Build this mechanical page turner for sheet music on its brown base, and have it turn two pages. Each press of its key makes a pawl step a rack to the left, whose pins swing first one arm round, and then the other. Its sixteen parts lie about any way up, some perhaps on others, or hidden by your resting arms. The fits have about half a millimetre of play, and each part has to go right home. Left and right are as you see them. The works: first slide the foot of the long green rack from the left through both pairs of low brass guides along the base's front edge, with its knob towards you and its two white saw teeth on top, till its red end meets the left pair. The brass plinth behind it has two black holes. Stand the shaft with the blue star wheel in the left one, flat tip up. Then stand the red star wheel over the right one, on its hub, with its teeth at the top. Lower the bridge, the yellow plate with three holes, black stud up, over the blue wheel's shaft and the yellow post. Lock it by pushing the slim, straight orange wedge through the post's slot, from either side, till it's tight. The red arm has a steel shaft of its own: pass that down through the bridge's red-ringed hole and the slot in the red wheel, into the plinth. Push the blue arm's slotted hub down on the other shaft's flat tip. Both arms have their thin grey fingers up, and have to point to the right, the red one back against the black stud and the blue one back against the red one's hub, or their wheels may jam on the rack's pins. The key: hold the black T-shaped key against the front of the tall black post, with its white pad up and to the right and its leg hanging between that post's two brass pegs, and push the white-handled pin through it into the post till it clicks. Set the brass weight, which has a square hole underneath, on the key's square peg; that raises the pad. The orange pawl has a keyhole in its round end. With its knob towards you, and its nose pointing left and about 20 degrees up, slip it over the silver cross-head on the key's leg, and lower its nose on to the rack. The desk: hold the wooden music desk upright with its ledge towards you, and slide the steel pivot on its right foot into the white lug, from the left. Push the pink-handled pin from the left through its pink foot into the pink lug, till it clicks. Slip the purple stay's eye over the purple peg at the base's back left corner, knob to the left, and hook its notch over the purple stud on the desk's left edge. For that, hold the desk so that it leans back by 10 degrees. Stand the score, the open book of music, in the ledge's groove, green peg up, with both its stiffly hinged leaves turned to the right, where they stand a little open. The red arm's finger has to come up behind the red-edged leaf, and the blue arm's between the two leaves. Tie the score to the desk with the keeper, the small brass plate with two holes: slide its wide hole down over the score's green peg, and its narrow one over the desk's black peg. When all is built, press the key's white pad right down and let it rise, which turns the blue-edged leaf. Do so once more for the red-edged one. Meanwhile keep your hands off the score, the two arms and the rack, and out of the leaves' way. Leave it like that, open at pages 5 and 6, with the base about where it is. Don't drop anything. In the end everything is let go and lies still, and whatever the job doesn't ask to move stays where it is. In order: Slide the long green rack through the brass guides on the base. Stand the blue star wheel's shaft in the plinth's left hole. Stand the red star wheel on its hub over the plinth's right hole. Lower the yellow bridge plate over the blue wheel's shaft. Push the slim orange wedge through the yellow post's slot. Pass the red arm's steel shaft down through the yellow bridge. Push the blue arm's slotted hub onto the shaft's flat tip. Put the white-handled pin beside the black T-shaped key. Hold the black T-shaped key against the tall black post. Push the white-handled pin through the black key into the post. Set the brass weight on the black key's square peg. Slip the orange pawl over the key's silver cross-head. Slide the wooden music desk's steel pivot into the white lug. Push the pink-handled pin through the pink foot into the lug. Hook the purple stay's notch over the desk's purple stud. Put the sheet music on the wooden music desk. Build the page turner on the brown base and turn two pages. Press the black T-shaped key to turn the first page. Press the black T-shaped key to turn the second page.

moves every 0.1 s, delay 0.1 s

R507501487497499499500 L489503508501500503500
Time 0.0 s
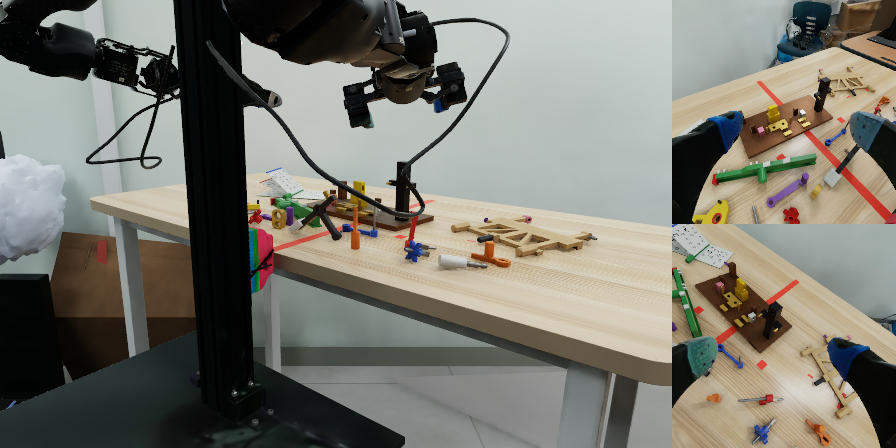C515 R528507439514542590597477496095e491478347 L476502477594519527528499404095e387477429

R515502474493499498500 L478506516502501507500
R520504466491499497500e518469479 L472508521503501509500
R513503478494499498500e519472483 L482506514502500506500e487483517
R513504478493499497500 L480506515501500506500e486480519
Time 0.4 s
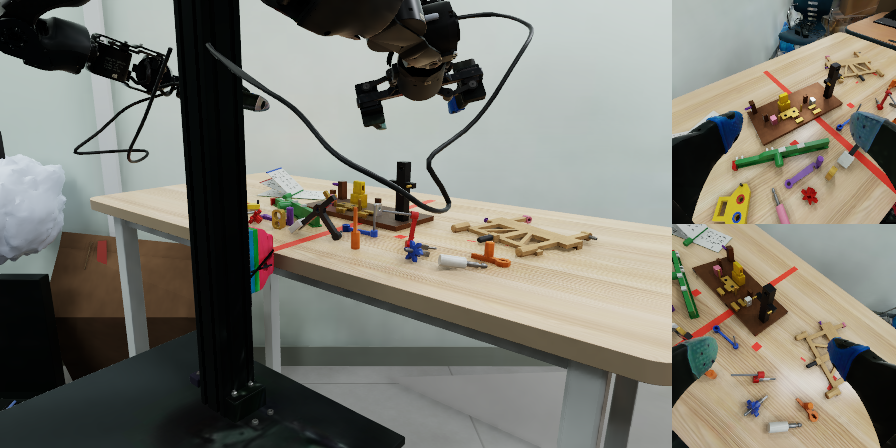C515 R532508430513548587597476499095e494472342 L469503483593525526526505404095e384473432

R515502473493498498500 L474509517501501508500
R518503470492498497500e513471489 L471509522502500509500
R514503476494499498500e515471491 L471508521502500508500e491478518
R510503481495499498500 L470508522503501508500e491475521
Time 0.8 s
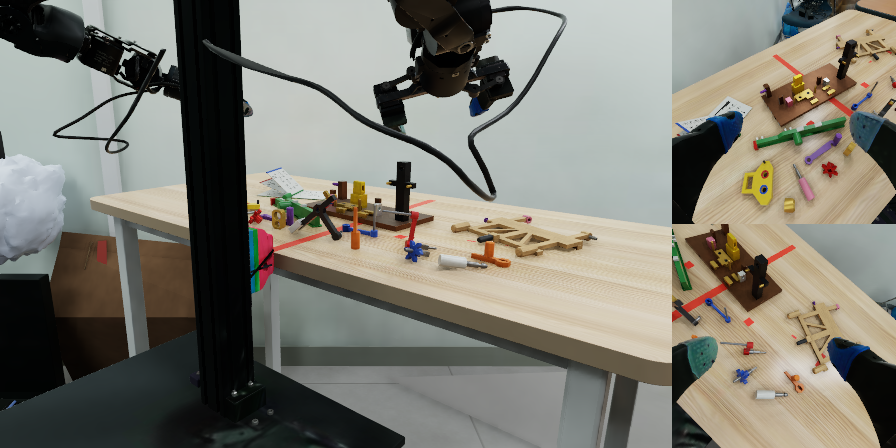C515 R538509419512556582597474503095e499462338 L458506490590534525524510403095e379466439

R509502485496499498500 L471510521502501509500
R506500492497499499500 L482506513501500506500
R502500498e508490499 L486504510501500504500
Re508490499 L485504509501500504500e497484512
